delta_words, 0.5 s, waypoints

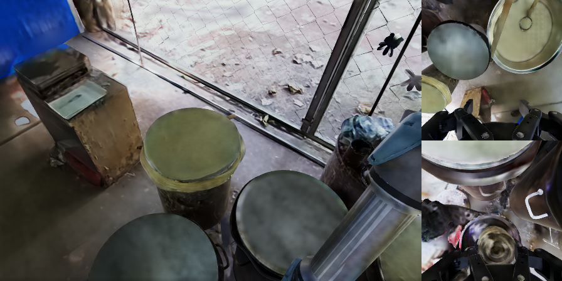R 652 850 562, 0 100 0, -100 0 -2, 60. L -323 469 49, -29 87 40, -82 -1 -57, 87. Camera 895, 0 75 66, 100 0 0

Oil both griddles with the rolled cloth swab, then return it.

R left 3 up 36 near 1 tipaway 0 close 41 L open 1
